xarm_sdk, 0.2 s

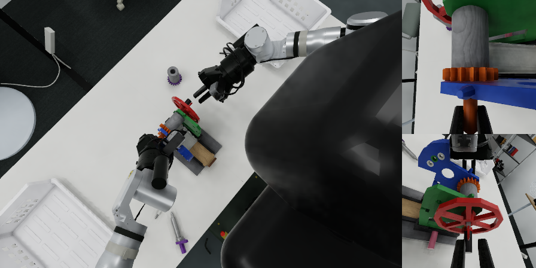R 356 -115 179, 24 88 -42, 83 4 55, 18. L 364 91 153, 47 -41 -78, -86 -2 -51, 16. Camera 170 86 932, 13 -14 -98, -75 -66 0
right.set_servo_cartesian([356.4, -115.5, 179.0, 127.0, -46.2, 136.4])
right.set_gripper_position(164)
left.set_servo_cartesian([363.9, 90.8, 152.8, -146.8, -21.1, -102.1])
left.set_gripper_position(147)

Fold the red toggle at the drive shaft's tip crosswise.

right.set_servo_cartesian([354.1, -118.3, 175.1, 130.2, -47.7, 132.6])
right.set_gripper_position(159)
left.set_servo_cartesian([363.8, 90.9, 152.9, -146.8, -21.1, -102.2])
left.set_gripper_position(0)
